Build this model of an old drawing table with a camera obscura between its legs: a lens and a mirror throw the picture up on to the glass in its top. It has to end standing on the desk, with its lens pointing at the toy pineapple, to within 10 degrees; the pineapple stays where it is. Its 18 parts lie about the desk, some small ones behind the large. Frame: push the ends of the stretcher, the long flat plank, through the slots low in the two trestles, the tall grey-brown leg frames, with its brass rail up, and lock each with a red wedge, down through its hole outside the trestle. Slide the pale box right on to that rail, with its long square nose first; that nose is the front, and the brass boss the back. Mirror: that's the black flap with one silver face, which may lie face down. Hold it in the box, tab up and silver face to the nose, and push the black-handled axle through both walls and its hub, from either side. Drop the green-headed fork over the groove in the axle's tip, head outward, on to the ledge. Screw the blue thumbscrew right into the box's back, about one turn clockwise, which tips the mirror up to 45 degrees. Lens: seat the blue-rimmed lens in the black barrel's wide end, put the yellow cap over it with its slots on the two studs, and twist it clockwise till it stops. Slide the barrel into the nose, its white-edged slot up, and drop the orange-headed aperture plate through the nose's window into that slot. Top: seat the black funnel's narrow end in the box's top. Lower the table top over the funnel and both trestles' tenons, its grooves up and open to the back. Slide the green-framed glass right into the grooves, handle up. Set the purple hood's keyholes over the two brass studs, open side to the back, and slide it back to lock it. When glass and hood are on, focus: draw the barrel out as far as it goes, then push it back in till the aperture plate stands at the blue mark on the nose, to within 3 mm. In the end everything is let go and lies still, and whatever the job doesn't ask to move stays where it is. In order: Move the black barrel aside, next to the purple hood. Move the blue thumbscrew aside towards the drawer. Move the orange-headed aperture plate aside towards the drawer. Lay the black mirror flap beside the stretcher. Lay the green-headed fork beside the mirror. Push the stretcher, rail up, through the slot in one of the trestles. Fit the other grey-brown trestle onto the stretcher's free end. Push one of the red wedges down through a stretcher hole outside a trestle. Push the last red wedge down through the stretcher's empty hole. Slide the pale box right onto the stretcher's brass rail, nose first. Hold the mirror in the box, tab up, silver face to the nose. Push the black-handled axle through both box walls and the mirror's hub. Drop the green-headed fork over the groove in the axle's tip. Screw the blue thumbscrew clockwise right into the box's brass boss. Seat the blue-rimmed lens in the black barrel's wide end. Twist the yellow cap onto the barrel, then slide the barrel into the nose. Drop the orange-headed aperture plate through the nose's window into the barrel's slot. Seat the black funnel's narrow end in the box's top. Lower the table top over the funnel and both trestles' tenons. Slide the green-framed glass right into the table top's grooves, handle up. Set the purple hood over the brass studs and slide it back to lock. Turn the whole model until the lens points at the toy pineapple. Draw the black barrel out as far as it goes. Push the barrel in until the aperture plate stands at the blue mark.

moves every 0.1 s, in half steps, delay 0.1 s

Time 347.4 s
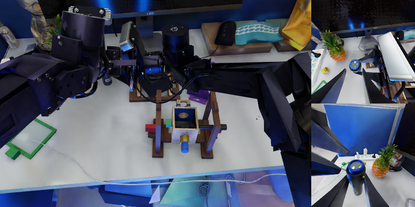C553 R469609361400508502502501600031 L472597356498556583600506499038

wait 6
L500508516
L498516531500502502500
L500516531
L503506521
L508496510
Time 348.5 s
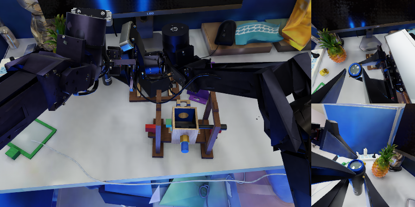C553 R469609361400508502502501600031 L472601361497556583600507499038

L509496504
L510496502
L510496501
L510496501
L508496500
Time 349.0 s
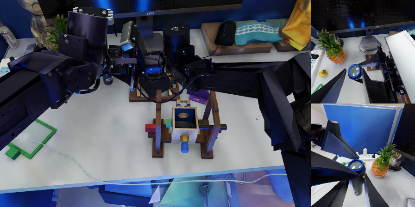C553 R470609361400508503503502600031 L472601361497556583600507499038

L508496500
L508496500
L508496500
L508496500
L506498501
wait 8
L500500500500500498495
L500500500500500498495
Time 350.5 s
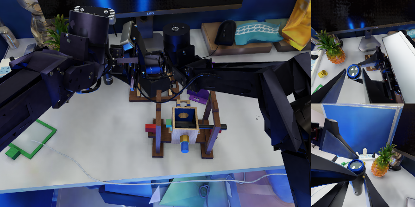C553 R470609362400508503503502600031 L473601361498556583600506498036

hold
hold
hold
hold
hold
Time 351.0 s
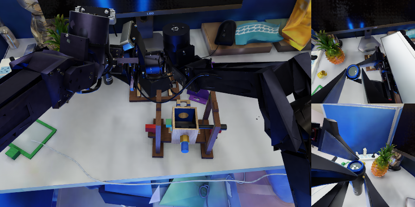C553 R470609362400509503503502600031 L473601362498556583600506498034

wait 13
L497490489
L493484480
R501500504 L489482462496502507500
R507504514499508498490 L488484450495506513500
R510504519499510498490 L475506446488512524520
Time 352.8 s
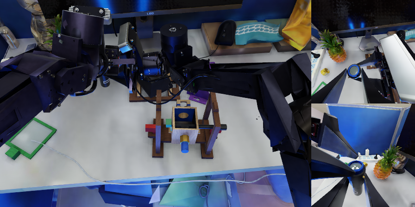C553 R468609359400508499499500600031 L471598356497557582600508498033

R507504514497508497490 L461528451486518531520
R506502510 L447544464483520533512
R503502505 L443548473484520529500
L453538482488516524500
L453538490491516520500
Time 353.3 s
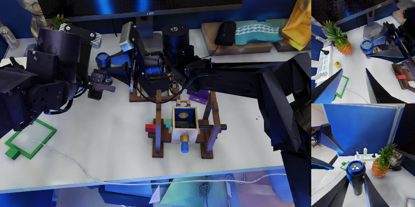C553 R469610361400509503503501600031 L458607347494566575595528483052

L450540493491518520500
L445542496491518520500
L447542499489518518500
L448544503489518518500
L447546505490516516500
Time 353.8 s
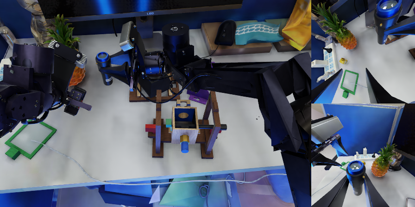C553 R469609361400509503503501600031 L445616346493570571589537472052

L447554507490518516500
L446556509488520515500
L448552511490518516500
L451550514488520515500
L452550519488520515500
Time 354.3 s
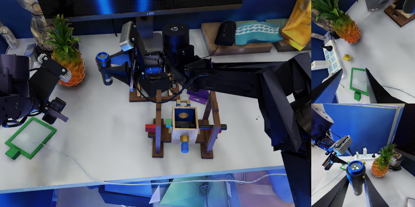C553 R469609361400509503503501600031 L431627348492575566580544460052

L449550520488520514500
L453550523486522515500
L458546528486522513500
L465540524489522512500
L476532514489518510500
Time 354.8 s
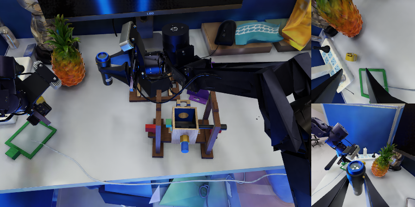C553 R469609361400509503503501600031 L418638355492580560569548445052

L485524517490516508500
L493520519490516506500
L494520517490514506500
L495518511491512504500
L498516510493510504500
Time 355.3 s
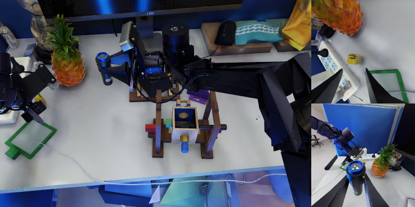C553 R469609361400509503503501600031 L415640359493582557562548439052

L498514508493510502500
L498514508493510502500
L496516507493510502500
L499514506493508502500
L502512500494506500500
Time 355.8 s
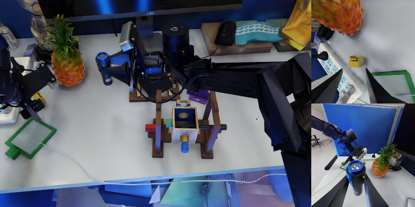C553 R469609361400509503503501600031 L413642362494583555558548435052

L505508497496504501500
L505508497
L505508497
L505508497
L505506497
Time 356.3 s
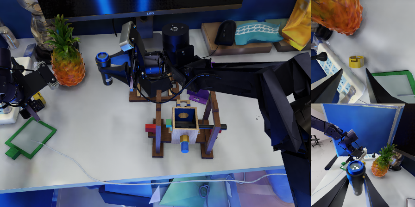C553 R469609361400509503503501600031 L413643362494584554557548433052

L504504499
hold
hold
hold
hold
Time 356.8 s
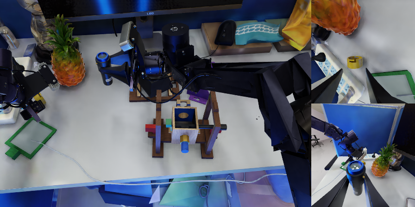C553 R469609361400509503503501600031 L414643362494584554557547433052

hold
L500510506
L499518512503500503500
L498522514
L497518514505500505500
L495514511503498505500
L496506507
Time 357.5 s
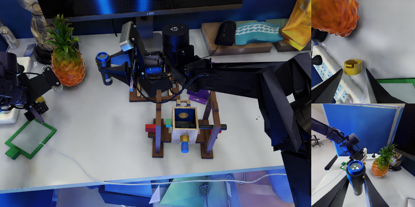C553 R469609361400509503503501600031 L414647364493583555556549433052

L496508507
L495508511
L493510511
L494508509501498504500
L494502507503498505460
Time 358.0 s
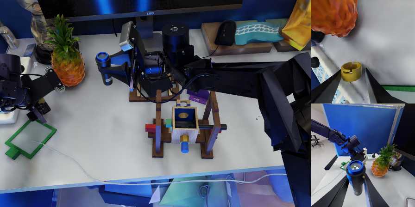C553 R469609361400509503503501600031 L414650366493583555556549433052

L495498503503498503460
L498498501501500502460
L496498499500500502460
L496498499500498500460
hold
